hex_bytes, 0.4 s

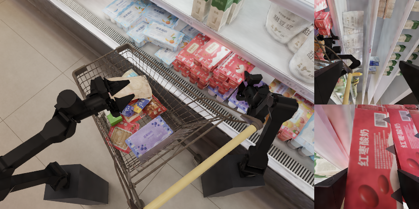R 440 962 626, -12 10 99, -5 99 -10, 58. L -92 650 370, 90 -7 42, -8 -100 1, 86. Camera 1206, 0 90 44, 100 0 0

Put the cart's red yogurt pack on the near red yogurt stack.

88582F87F82080F794CCE800800800800800800001
